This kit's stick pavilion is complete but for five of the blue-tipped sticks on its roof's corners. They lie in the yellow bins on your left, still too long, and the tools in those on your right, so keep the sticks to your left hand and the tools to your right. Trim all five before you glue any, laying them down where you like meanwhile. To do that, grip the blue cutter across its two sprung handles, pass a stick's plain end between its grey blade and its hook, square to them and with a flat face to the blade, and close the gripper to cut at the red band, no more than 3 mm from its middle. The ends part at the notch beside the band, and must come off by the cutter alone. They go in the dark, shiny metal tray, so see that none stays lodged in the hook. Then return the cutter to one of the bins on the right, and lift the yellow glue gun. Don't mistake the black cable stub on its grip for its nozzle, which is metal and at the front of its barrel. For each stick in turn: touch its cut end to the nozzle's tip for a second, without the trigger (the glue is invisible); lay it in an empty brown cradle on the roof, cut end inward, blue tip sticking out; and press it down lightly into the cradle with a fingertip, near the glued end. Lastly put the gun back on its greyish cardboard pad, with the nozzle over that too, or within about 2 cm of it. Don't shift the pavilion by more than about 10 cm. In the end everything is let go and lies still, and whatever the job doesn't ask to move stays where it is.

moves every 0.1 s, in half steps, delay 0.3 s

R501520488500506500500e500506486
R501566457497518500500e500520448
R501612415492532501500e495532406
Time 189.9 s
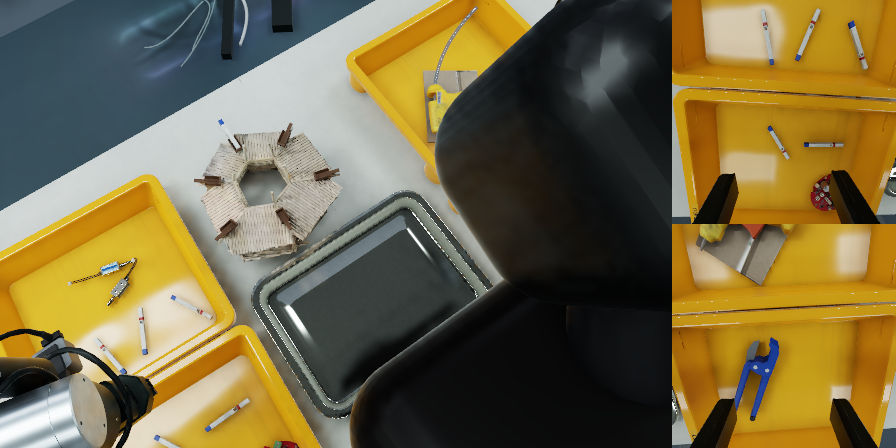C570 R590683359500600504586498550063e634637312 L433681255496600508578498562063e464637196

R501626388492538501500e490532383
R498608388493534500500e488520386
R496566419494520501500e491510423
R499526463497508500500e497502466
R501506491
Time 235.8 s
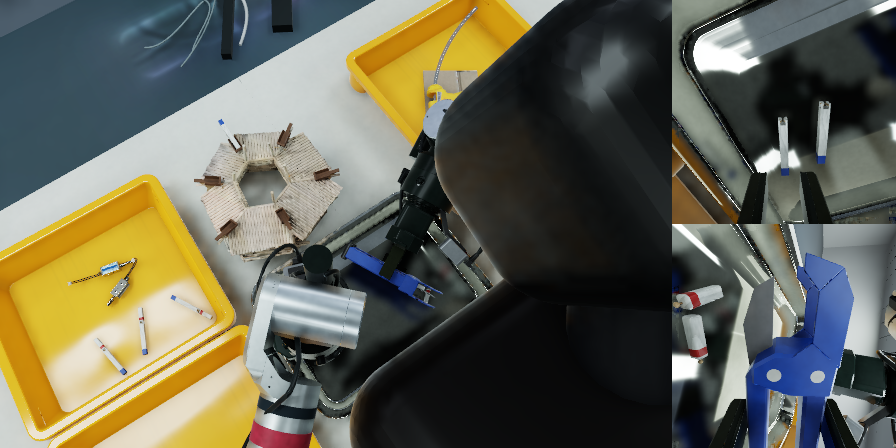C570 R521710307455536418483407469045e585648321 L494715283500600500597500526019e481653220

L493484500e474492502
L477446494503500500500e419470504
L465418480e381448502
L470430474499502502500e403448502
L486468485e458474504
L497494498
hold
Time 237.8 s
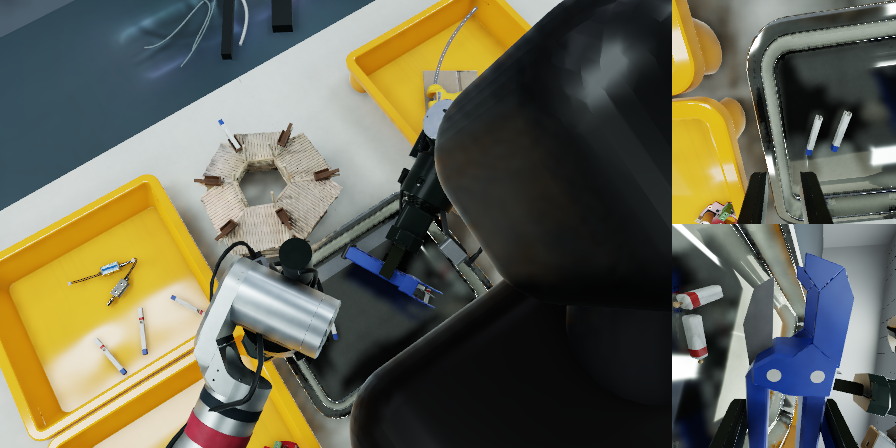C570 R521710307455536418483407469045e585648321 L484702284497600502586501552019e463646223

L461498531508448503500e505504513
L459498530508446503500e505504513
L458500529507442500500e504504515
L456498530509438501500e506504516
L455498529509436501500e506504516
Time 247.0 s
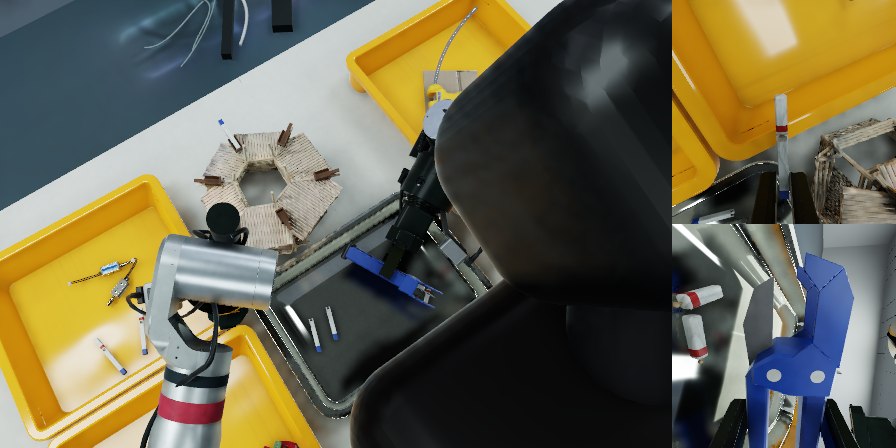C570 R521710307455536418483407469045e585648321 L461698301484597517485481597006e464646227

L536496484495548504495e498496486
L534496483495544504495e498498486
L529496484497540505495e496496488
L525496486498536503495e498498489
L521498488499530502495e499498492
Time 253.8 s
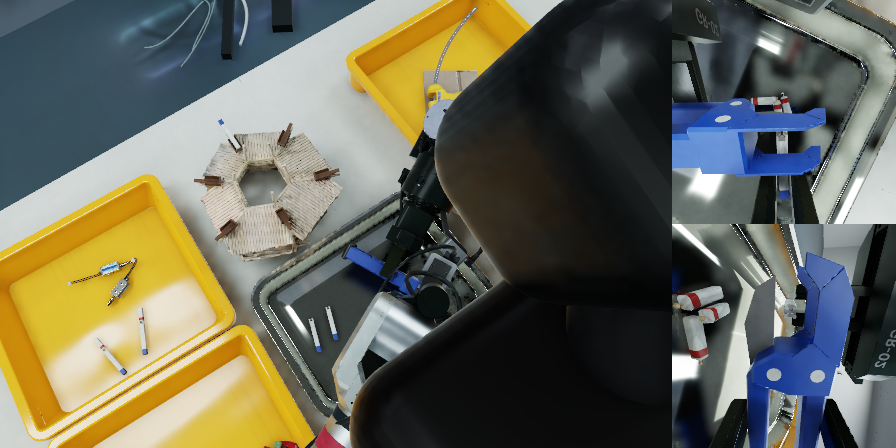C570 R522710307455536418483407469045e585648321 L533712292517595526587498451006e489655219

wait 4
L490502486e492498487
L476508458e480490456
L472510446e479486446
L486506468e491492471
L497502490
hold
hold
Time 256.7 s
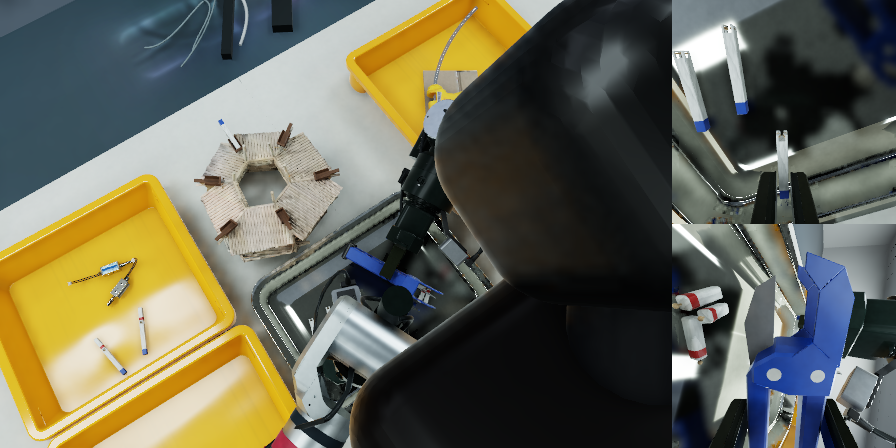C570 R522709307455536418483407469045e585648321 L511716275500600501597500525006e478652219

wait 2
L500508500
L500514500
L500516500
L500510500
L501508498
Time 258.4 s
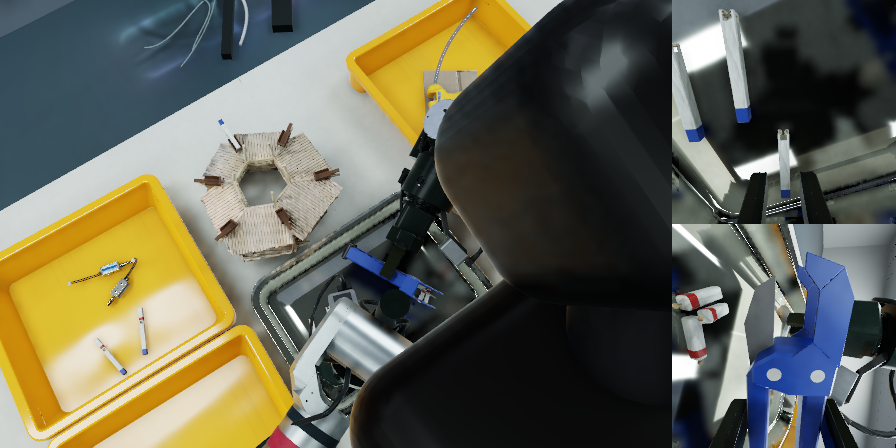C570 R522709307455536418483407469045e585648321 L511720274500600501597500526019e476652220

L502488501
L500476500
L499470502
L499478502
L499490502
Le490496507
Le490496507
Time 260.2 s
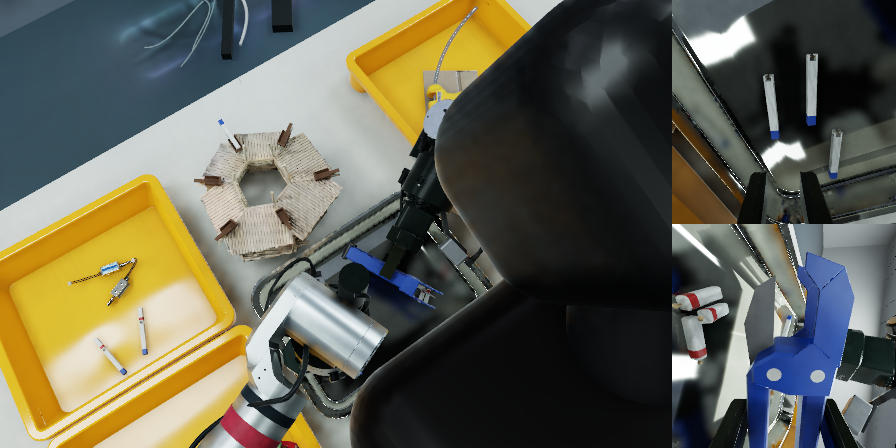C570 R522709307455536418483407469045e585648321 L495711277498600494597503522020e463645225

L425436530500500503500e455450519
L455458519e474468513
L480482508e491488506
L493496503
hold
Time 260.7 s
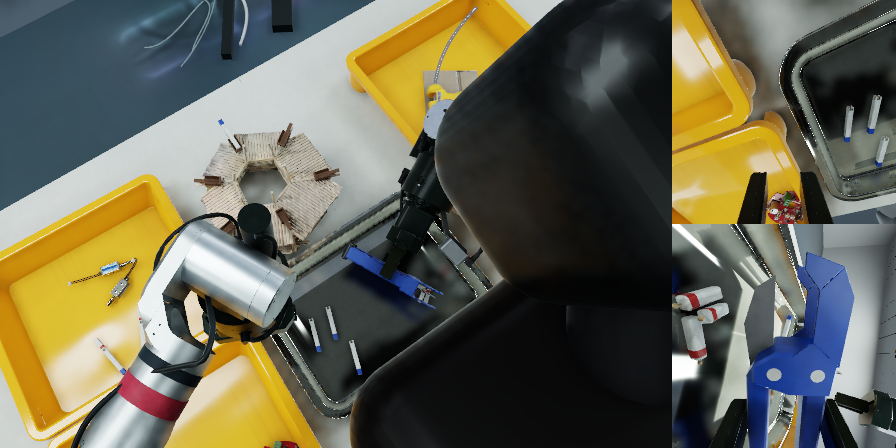C570 R522709307455536418483407469045e585648321 L471695285496600492598505520020e448632231

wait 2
L493504503e500500500
L476512510500500497500e501500496
L454524517502498494500e501502491
L431534518503496495500e502504487
L413542512503496495500e503504485
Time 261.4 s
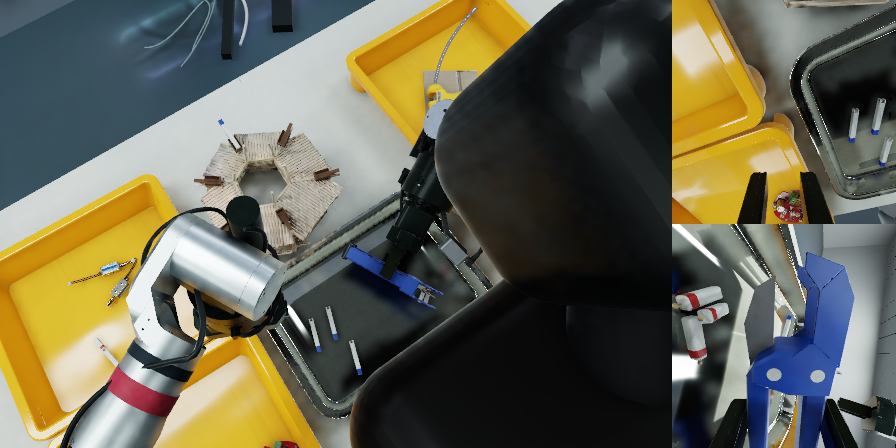C570 R522709307455536418483407469045e585648321 L468694286496600492598506520020e447631231

L399548504505496496500e502504484
L391550491505494496500e503504482
L389548478504494498500e503504482
L395544468504494501500e503504482
L412538462504494501500e503504485
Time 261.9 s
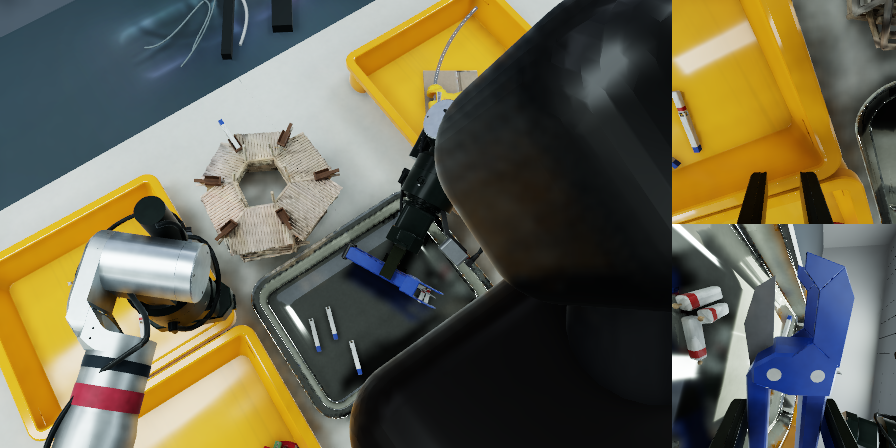C570 R522709307455536418483407469045e585648321 L447704290500600496598500520020e447631228

L432530464e502502487
L460518477e502502494
L485508490e501502496
L498502499
L501502498
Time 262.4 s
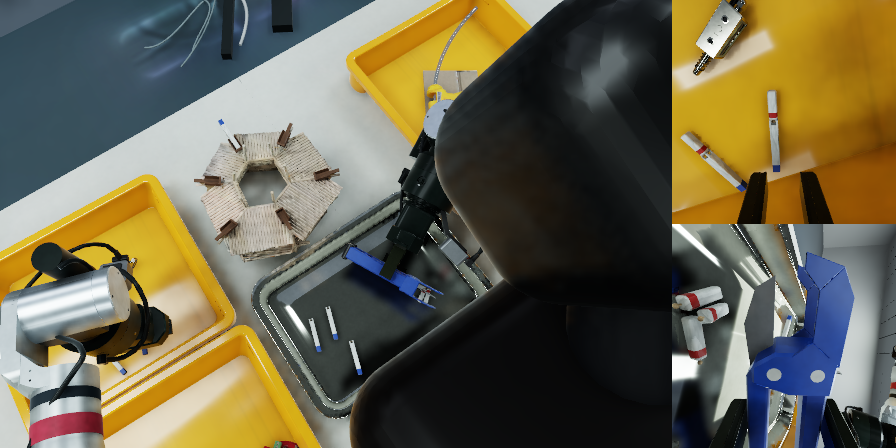C570 R522709307455536418483407469045e585648321 L424713282500600499597500523020e448632225

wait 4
L500510503
L500518503
L500522503
L500520503
L500516503
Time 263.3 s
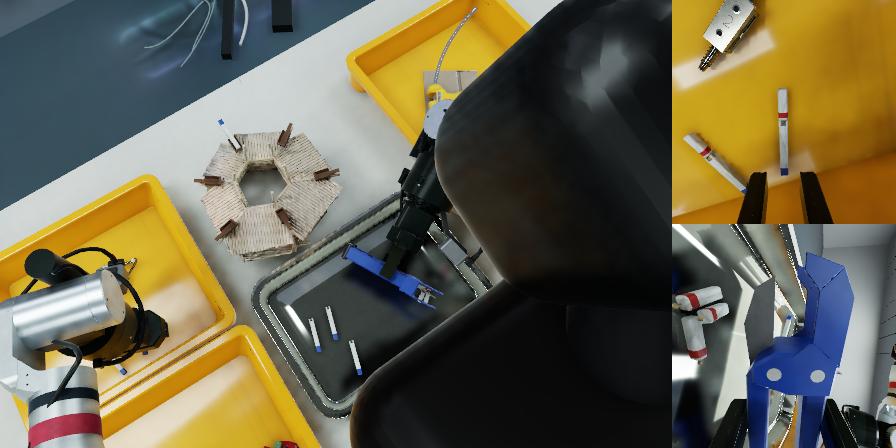C570 R522709307455536418483407469045e585648321 L424715282501600500597499524020e449633226

L499512502
L499510502
L499506502
L500504500
L500502500500502503481
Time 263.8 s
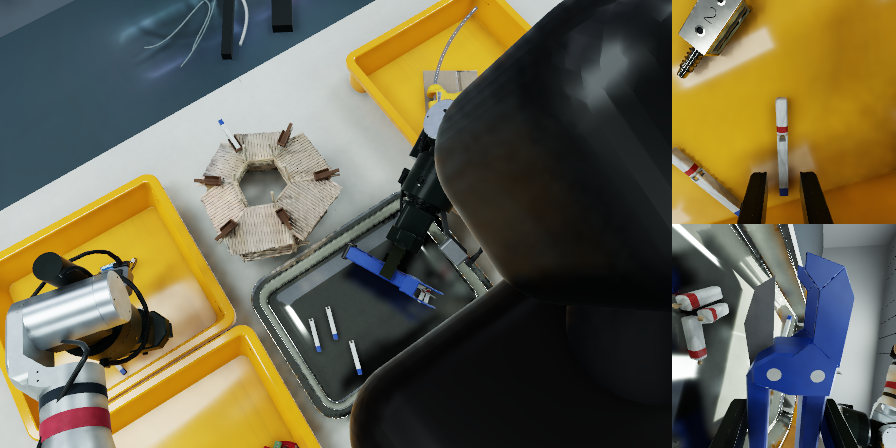C570 R522709307455536418483407469045e585648321 L424720282501600500597499524020e450634227

L500502500500502503481
L501500498500500500493
L501500498500500500495
L498500499500500500495
L498500499500500500495
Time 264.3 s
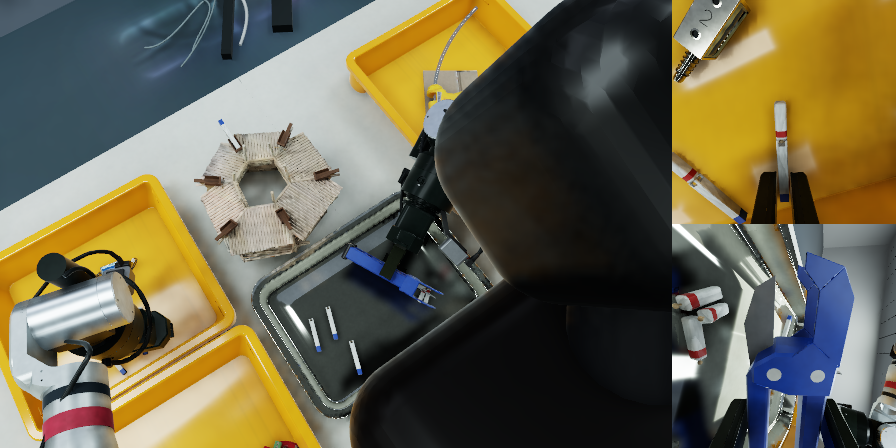C570 R522709307455536418483407469045e585648321 L424720283500600500597500523006e450634227

L498488499
L498476499
L499470502
L499470502
L500480503
L500490503
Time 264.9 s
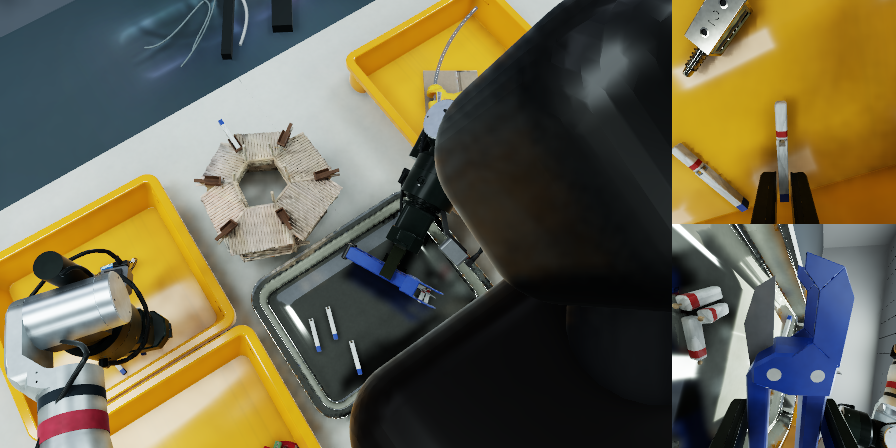C570 R522709307455536418483407469045e585648321 L424718282500600500597500523006e449634226

hold
hold
hold
L501496506500502500495e499498502
L510490514503506502495e497496500
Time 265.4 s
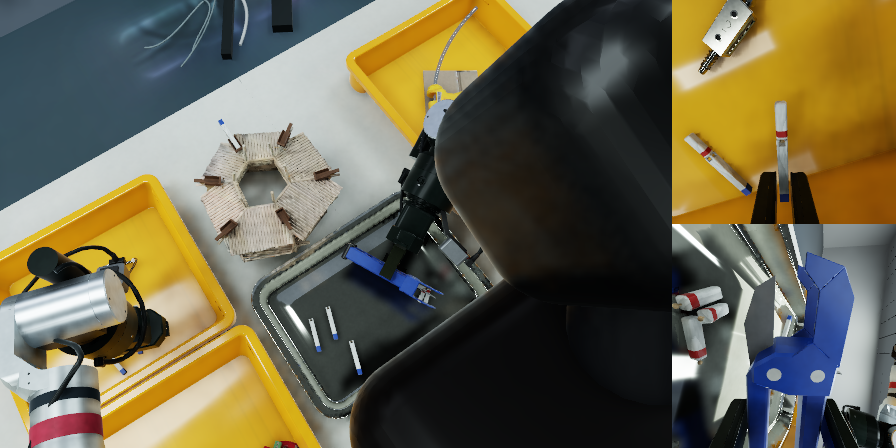C570 R522709307455536418483407469045e585648321 L424714282500600500597500523006e448632225

L522480528505514506495e495494497
L539474535507522507495e492490494
L555468536508528506495e490488493
L571464538510532507495e489486492
L587462532511534505495e489484492
L603462521510536503495e488482489
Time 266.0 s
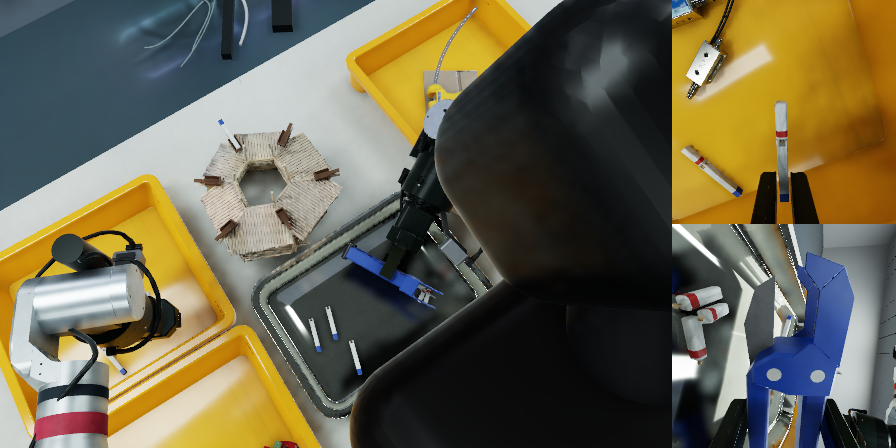C570 R522709307455536418483407469045e585648321 L430710288497600504599503512006e447631224

L612462508510538500495e488482489
L618464495508538496495e488482489
L619466484507534493495e490482490
L613466472507530493495e490482490
L602468467506526492495e491484489
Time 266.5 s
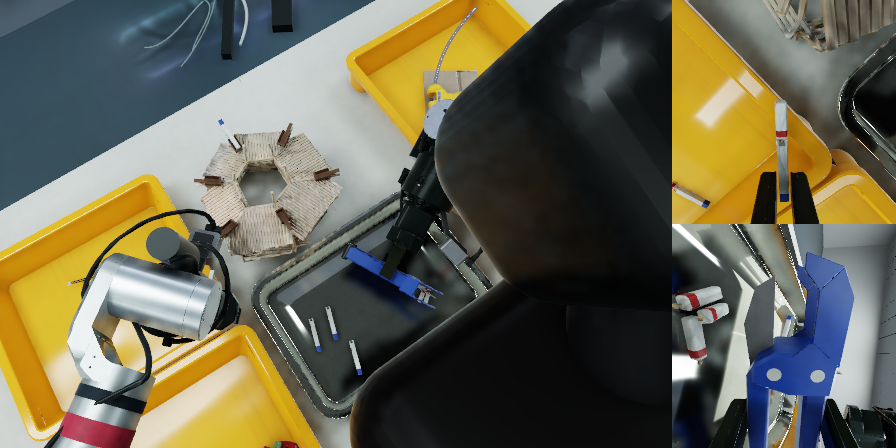C570 R522709307455536418483407469045e585648321 L455700293498599514598505481006e444627221

L585474467504522491495e493488493
L561480472503516492495e495490494
L535488481501510496495e497494498
L515496493e500498500
L504498498
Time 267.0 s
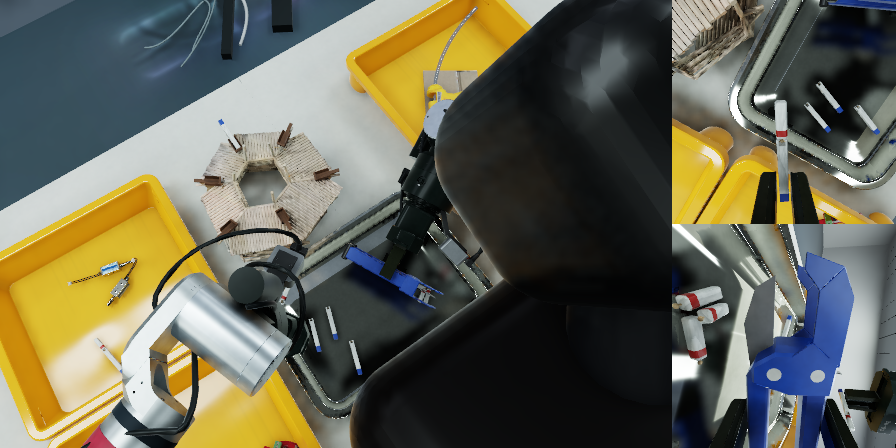C570 R522709307455536418483407469045e585648321 L481692286509598519591499459006e442623219

hold
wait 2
L506506502e504508501
L523522502501502498495e518528498
L546546501502504497495e536552494
L568562497503504495495e555572488
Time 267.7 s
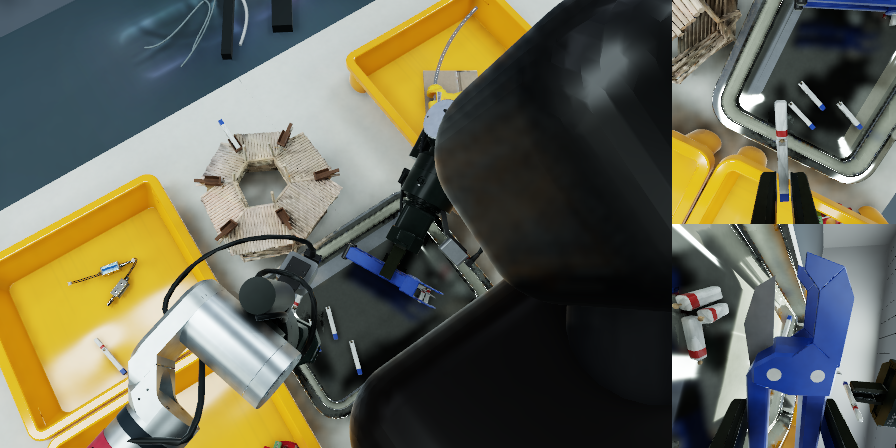C570 R522709307455536418483407469045e585648321 L484691284511598518590498456006e443623218

L589568495505504493495e574582481
L606568492506504492495e592582477
L615562490505504493495e603576475
L616550492505502493495e611566475
L611536492505500493495e608550476
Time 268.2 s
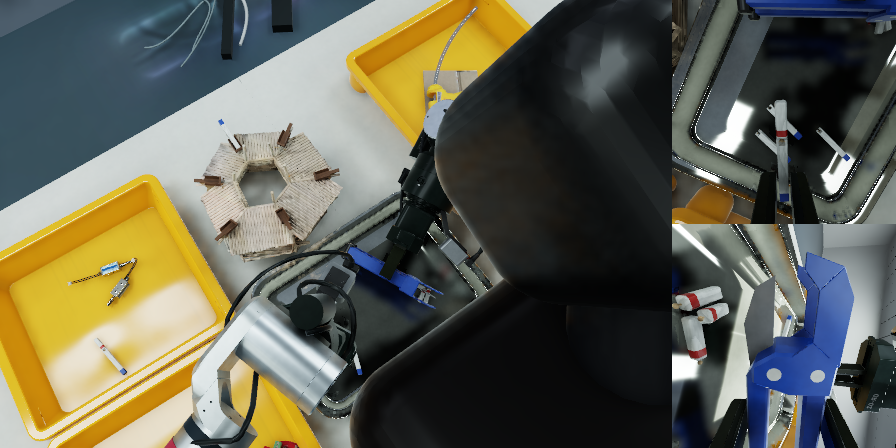C570 R522709307455536418483407469045e585648321 L499704285514596523588498453006e455638216

L595524494e597536480
L573512498504500498495e578524487
L544506500e549512490
L520504499e520504497
L506502499
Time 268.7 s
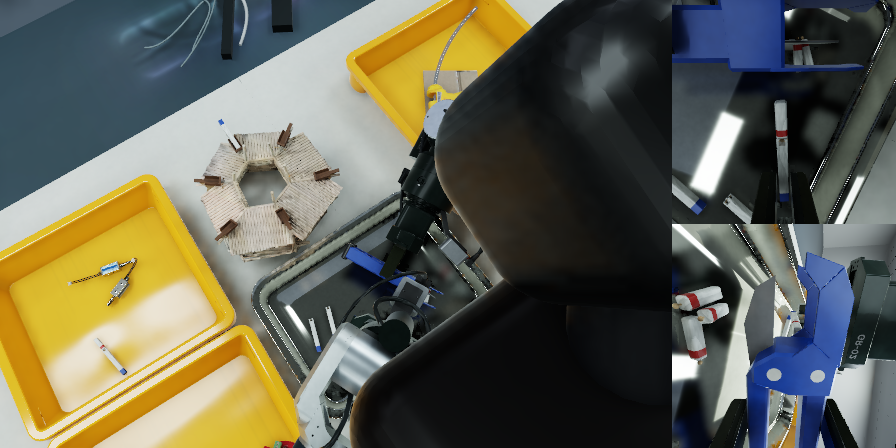C570 R522709307455536418483407469045e585648321 L525714284517595527588498452006e480652211

hold
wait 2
L512494518501502498495e507506515
L529484552505504496495e518514544
L531478564507504497495e520514551
L515488535e511508530
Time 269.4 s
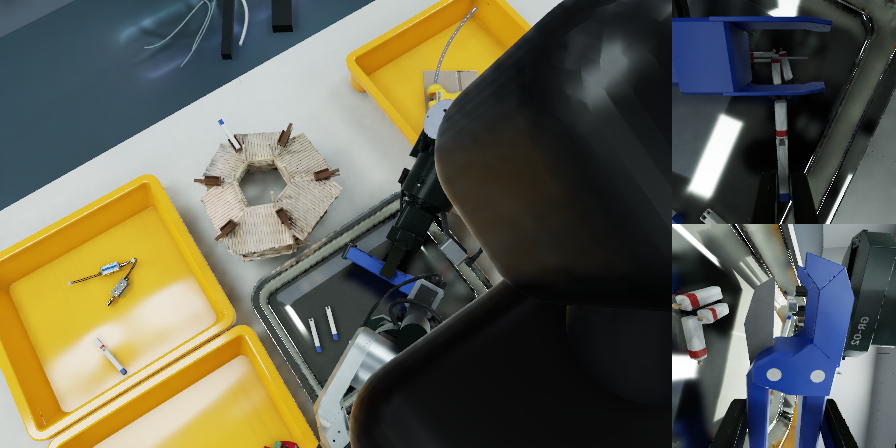C570 R522709307455536418483407469045e585648321 L529714284518594528588497452006e485653211

L503498510
hold
hold
hold
R500500500500500500460
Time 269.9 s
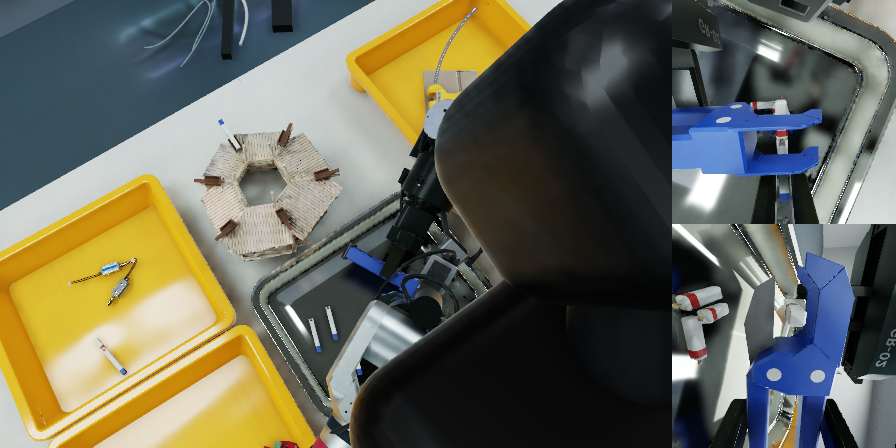C570 R522709307455536418483407469045e585648321 L533712292520593530587498450006e488655217

R500500500500500500460
R500500500500500500468
R500502500501500498473
R500502500501500498473
R500502500500500500473
R500502500500500500516
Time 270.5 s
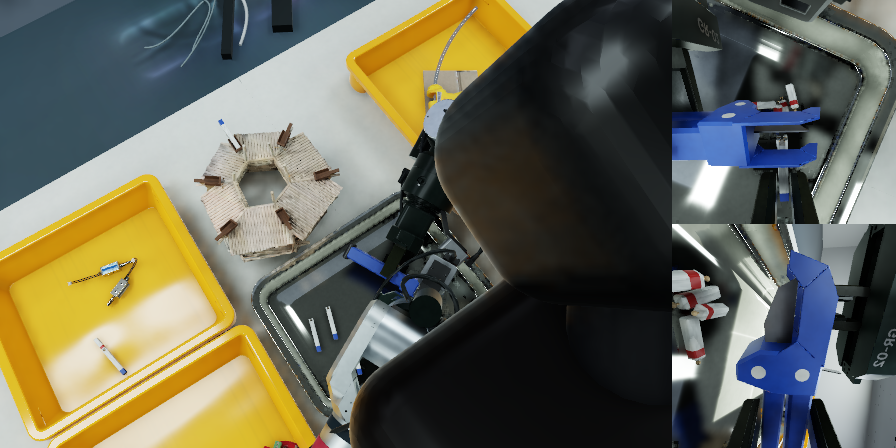C570 R521709307455535418483406469028e585648321 L533712293520593530587498450006e488655218

R500502500500500500516
R499500502500500500513
hold
hold
hold
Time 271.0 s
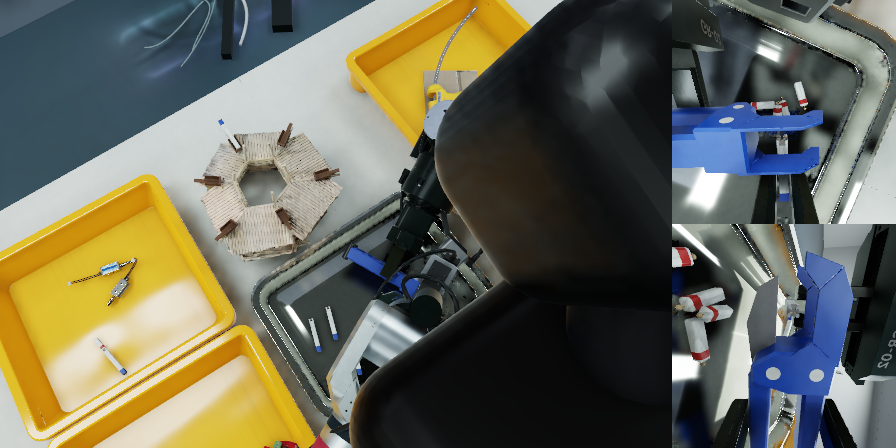C570 R522710307455536418482407469044e585648321 L534712293520593530587498450006e488655217

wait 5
L492502484e494496481
L475508455e481486450
L469510446e480482442
L482506470e489490468
L495502494
hold
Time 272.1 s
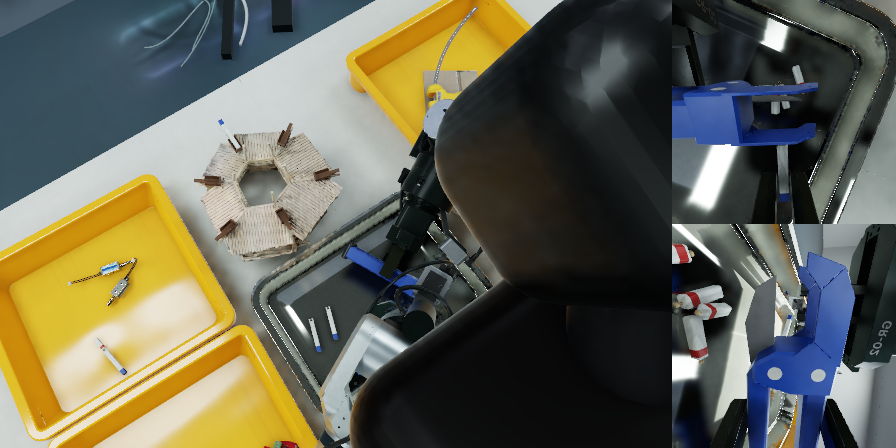C570 R521710307455536418483407469045e585648321 L531712287520593530586498450006e487654213

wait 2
L491504496496492499495e500498497
L470510486487478501495e500498497
L445514474476460503495e497498498
L426516462470444504495e496498499
L418514457467436506495e495498497
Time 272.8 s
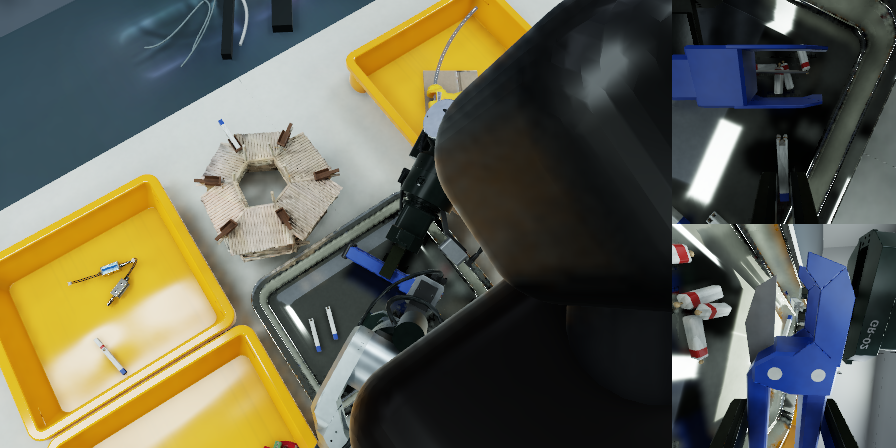C570 R521710307455536418483407469045e585648321 L528713285519594529589496454006e485653209

L420510451467436509495e496498499
L431504456471440509495e497500500
L447502460478452507495e498498499
L467500474486470502495e500500497
L488500486494488501495e500500500
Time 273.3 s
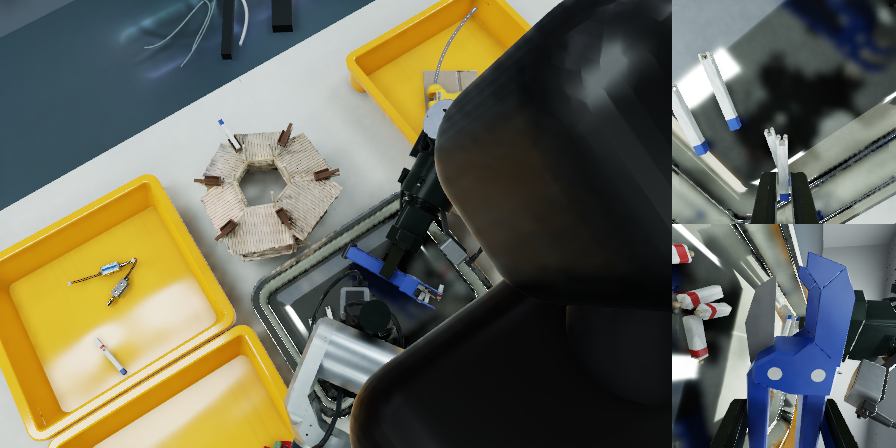C570 R521710307455536418483407469045e585648321 L509716275504600508600496507006e484652209

L498500496
hold
hold
hold
L501508498
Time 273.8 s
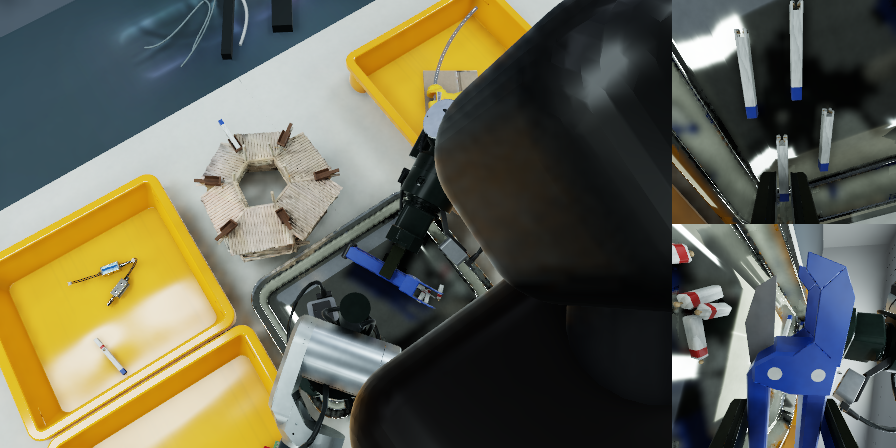C570 R521710307455536418483407469045e585648321 L503716270501600500597499526006e484652209

L500514500
L500518497
L501512498
L501510498
L500510500
L501508498e490498507
L501504498e487498508
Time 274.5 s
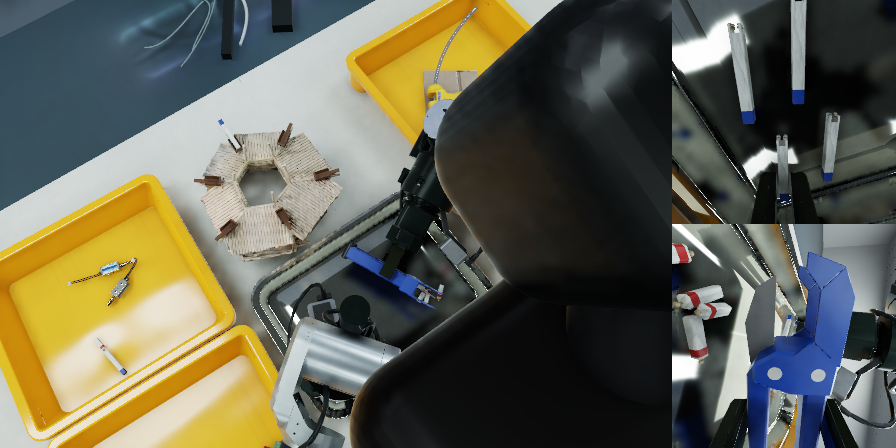C570 R521710307455536418483407469045e585648321 L503719270500600500597499526006e484652209

L499502502499500502515
L499502502499500502515
L500502500500500500511
hold
hold
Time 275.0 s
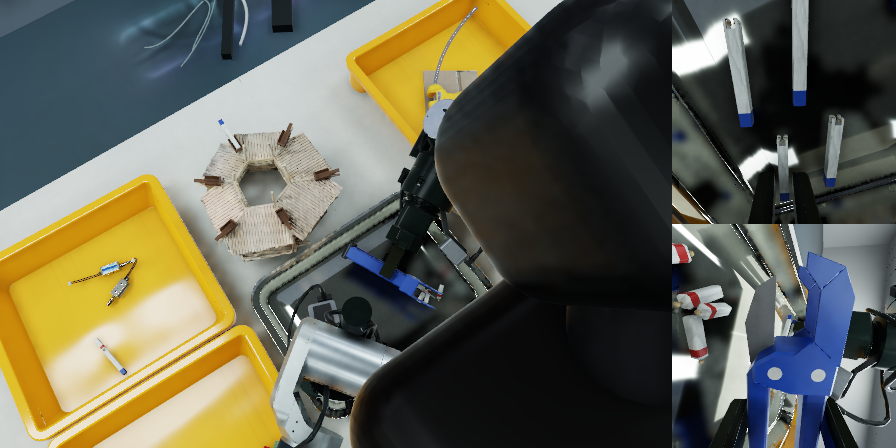C570 R521710307455536418483407469045e585648321 L503720270500600500597500526014e482652209

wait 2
L500488500
L500476500
L500470503
L498478503
L498488503
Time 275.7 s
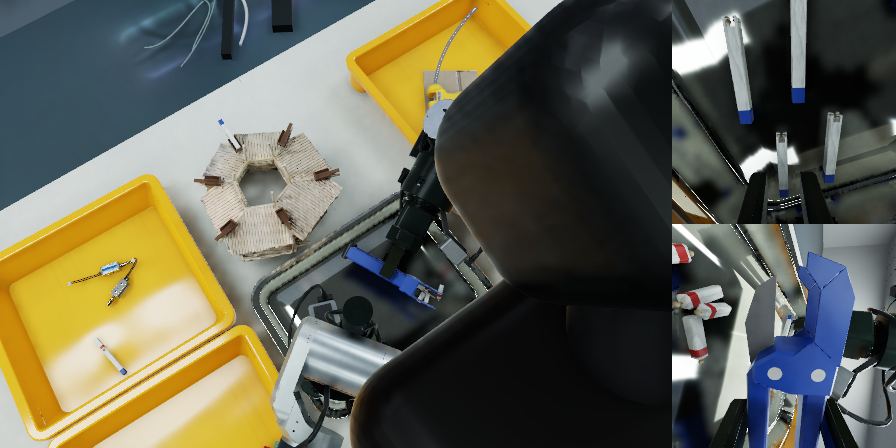C570 R521710307455536418483407469045e585648321 L503719270500600499597500526019e482652209

L498496503e489498505
Le491498506
hold
hold
hold
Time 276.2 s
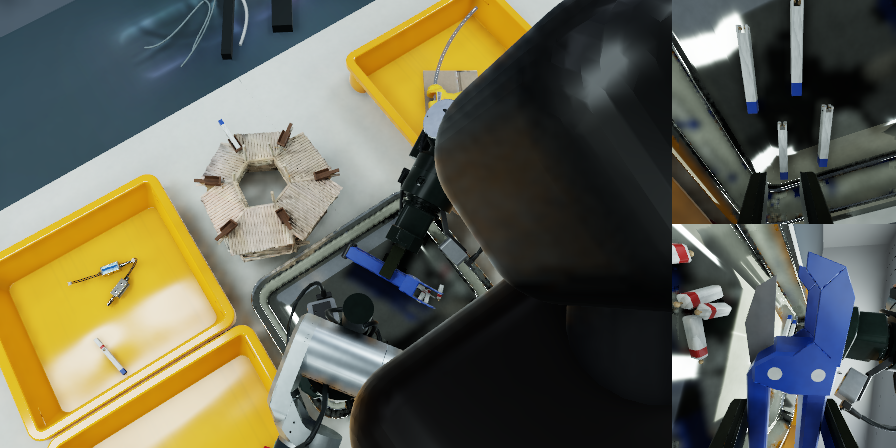C570 R521710307455536418483407469045e585648321 L503715270500600499596500526019e481652210

L497498505e491500509
L485492518497500500500e470496528
L465484532494500501500e443490553
L444472544493498503500e423478571
L430460551493494507500e413464581
L422446555493492510500e413450585
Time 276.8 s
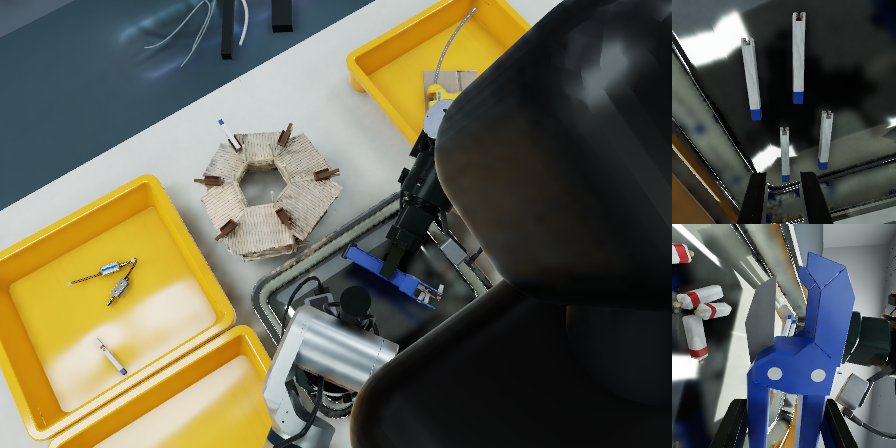C570 R521710307455536418483407469045e585648321 L502714272501600498596499526019e476650214

L420436554493490510500e421440581
L425434547493488510500e434438569
L440442536494490508500e451446551
L464462523498494506500e471464531
L484486508e489486512
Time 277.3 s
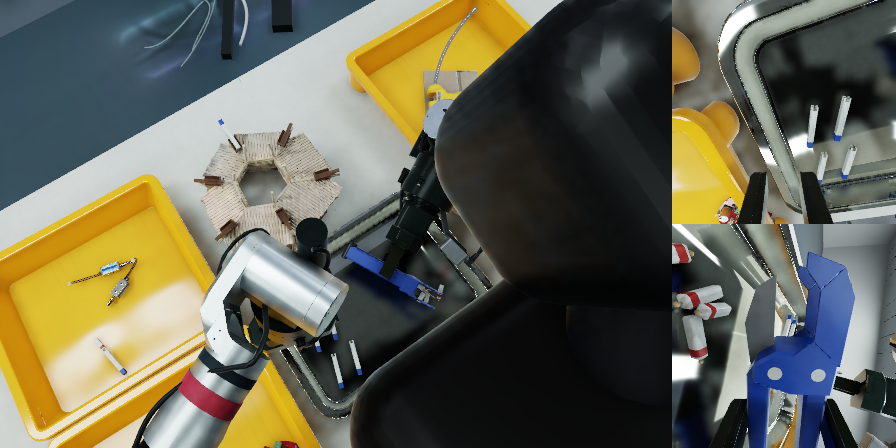C570 R521710307455536418483407469045e585648321 L484701284497599490594506533019e457641233

hold
hold
hold
hold
L492502504500498500500e501502498
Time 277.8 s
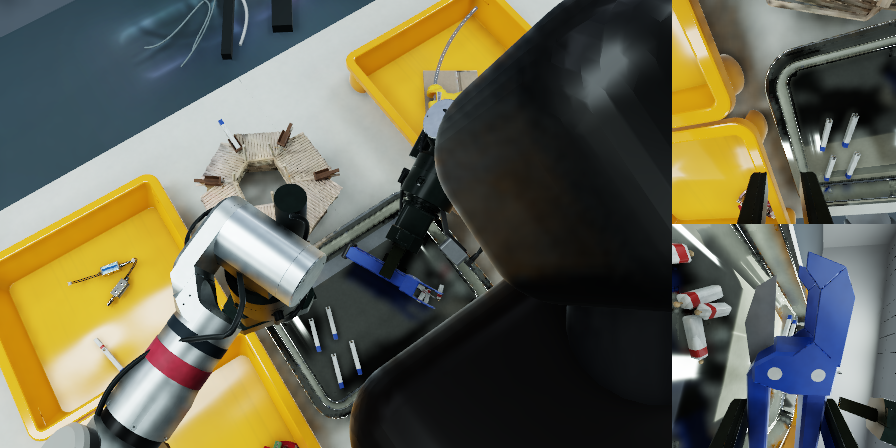C570 R521710307455536418483407469045e585648321 L478695288494599489592510537019e451634239

L470510515502492497500e500504493
L438518529506484495500e502506484
L402528531508478496500e502506477
L370534521509472494500e502508470
L347540498508470496500e504508463
L337544471508468499500e503506461
L342546442508468499500e504506459
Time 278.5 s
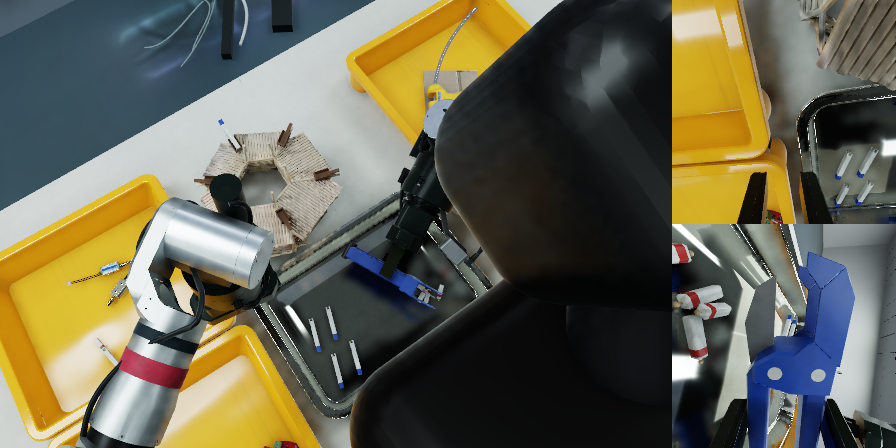C570 R521710307455536418483407469045e585648321 L463700294498600493588505547019e451635235

L354544419504470501500e503504461
L380540410502474501500e503502468
L413530422502480501500e503502475
L451518448502488501500e502500484
L482506480e500500493
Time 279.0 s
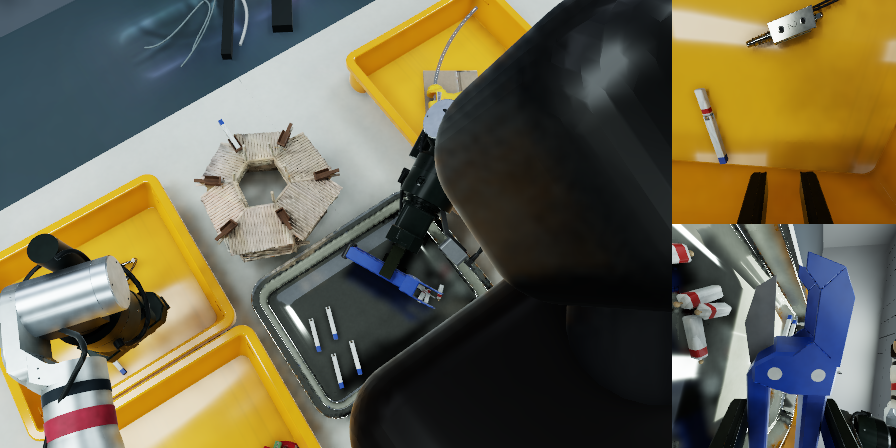C570 R521710307455536418483407469045e585648321 L423711282500600499574500567019e452636226

L497500498
hold
hold
hold
L500510500
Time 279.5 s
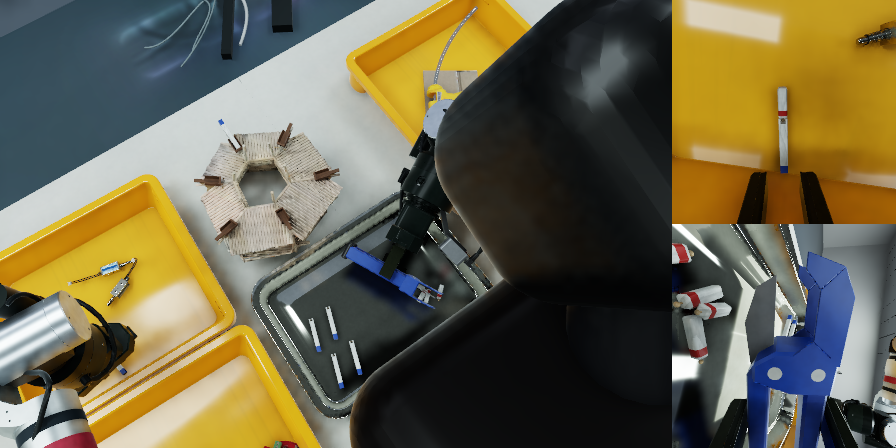C570 R521710307455536418483407469045e585648321 L414714273500600500569500572019e452637223

L500518500
L503522500
L503520502500502500500
L504516501
L502512501
L502512501
L502508501
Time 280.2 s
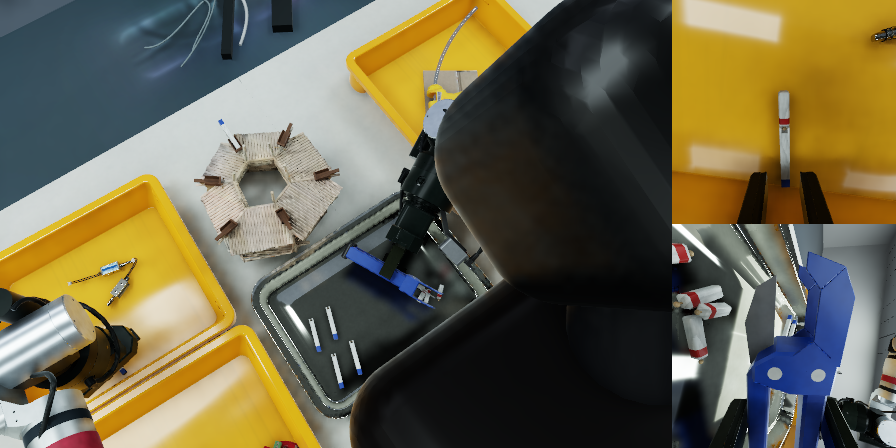C570 R521710307455536418483407469045e585648321 L414718273500600500569500572019e453637224

L502504501
L500502503498502499481
L500502503498502499481
L503500502500500500493
L504502501500500500495
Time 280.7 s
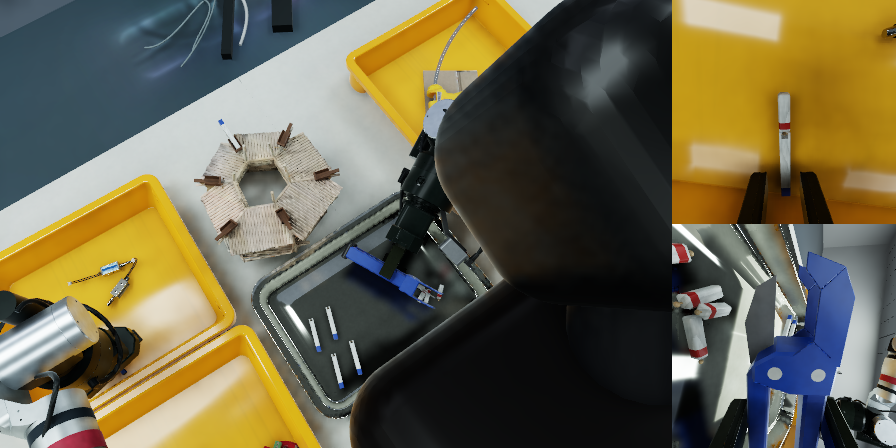C570 R521710307455536418483407469045e585648321 L414720273500600500569500572014e454638224

L501502498500500500495
L500500500500500500495
L500488500
L500476500
L497470500
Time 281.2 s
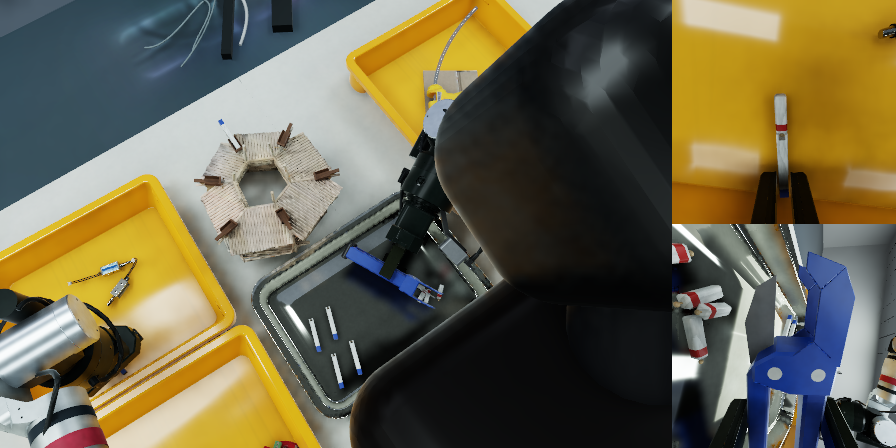C570 R521710307455536418483407469045e585648321 L415720273500600500569500572006e453638225

L497470500
L497478500
L497490500
hold
hold
